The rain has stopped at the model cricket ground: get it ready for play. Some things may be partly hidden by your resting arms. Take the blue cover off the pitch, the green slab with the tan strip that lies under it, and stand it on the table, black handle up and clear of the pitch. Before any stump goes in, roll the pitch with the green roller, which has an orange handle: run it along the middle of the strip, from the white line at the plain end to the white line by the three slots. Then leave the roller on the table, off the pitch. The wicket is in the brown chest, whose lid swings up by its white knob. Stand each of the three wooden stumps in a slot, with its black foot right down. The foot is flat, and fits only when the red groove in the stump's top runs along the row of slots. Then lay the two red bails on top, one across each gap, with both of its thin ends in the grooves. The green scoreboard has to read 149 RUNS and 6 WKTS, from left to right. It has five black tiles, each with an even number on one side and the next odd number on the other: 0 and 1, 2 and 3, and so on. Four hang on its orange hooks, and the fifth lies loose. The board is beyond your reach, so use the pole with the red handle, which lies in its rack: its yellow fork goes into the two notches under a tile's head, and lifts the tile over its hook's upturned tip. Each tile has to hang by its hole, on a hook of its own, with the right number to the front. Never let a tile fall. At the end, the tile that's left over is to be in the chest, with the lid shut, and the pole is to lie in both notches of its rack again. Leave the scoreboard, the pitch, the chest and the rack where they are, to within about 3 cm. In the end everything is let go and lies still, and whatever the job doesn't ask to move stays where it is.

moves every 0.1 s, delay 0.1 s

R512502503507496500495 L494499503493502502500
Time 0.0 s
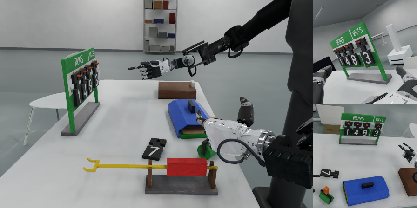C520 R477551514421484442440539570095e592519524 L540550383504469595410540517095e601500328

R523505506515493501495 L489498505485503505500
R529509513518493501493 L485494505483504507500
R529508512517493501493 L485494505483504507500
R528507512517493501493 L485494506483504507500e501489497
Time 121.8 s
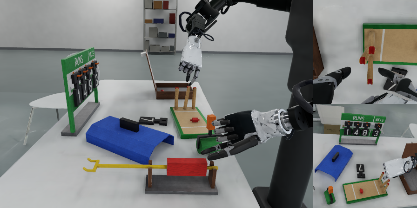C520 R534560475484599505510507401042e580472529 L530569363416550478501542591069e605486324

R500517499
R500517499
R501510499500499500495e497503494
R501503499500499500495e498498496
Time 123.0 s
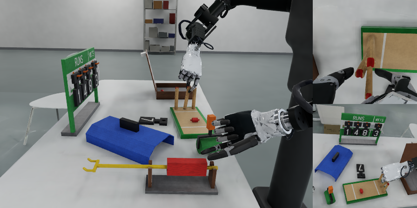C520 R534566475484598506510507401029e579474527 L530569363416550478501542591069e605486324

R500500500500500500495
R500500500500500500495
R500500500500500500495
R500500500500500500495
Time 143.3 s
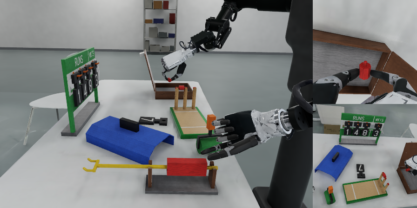C520 R518566513479597512408484463014e589476541 L530569363416550478501542591070e605486324

R507485482503483498500
R507485481503483498500
R507486481503483498500
R507487480503483498500
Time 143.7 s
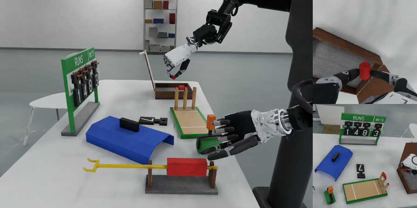C520 R521561505480597511421490440014e590470542 L530569363416550478501542591070e605486324

R507488481503483499500
R507489481503482498500
R508491480503482498500
R506492481503483499500
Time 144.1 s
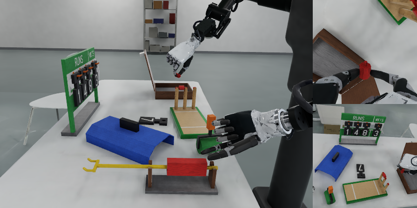C520 R525557497480597510439495421014e590466541 L530569363416550478501542591070e605486324

R507495480503483498500
R506496480503483498500
R507498479503482498500
R507499480504482499500
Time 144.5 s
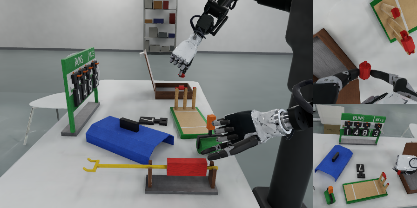C520 R529556489481598509461501408014e588465537 L530569363416550478501542591070e605486324

R508501480504482498500
R508502480503482498500
R507502479503482498500
R507502480503483498500
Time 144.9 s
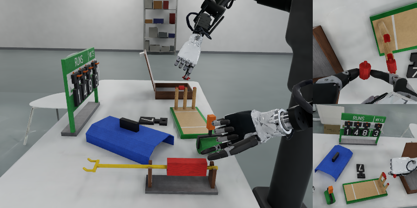C520 R532557481482598509487507401014e584464533 L530569363416550478501542591070e605486324

R504501486502490499500
R503501489501492499500
R504501489501490499500
R504501489502491499500
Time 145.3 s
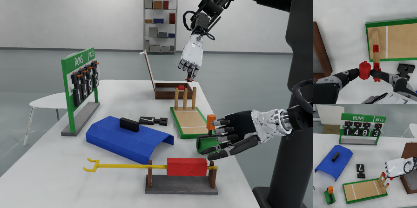C520 R534557476482598509502509400014e582465528 L530569363416550478501542591070e605486324

R503501490502493499500
R501500493500495500500
R500503497
R500506499
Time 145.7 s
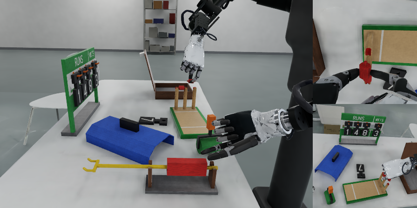C520 R535558474482598508509510401014e580466526 L530569363416550478501542591070e605486324

R500504499
R500505499
R499507499
R500505499
